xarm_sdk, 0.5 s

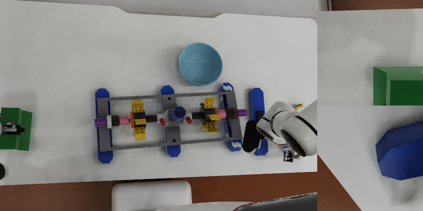R 191 -402 42, -19 -65 -74, 96 -28 0, 22. L 277 464 88, 15 0 -99, 4 100 1, 46. Camera 153 197 892, 23 -17 -96, -5 -98 17
right.set_servo_cartesian([191.4, -402.4, 42.1, 180.0, 42.4, 73.6])
right.set_gripper_position(327)
left.set_servo_cartesian([276.8, 463.7, 88.2, 179.7, 8.4, 177.9])
left.set_gripper_position(682)

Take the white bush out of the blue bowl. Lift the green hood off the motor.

right.set_servo_cartesian([192.3, -402.7, 31.8, 179.7, 42.4, 73.5])
right.set_gripper_position(0)
left.set_servo_cartesian([276.8, 471.3, 61.7, 179.8, 8.1, 179.4])
left.set_gripper_position(7)
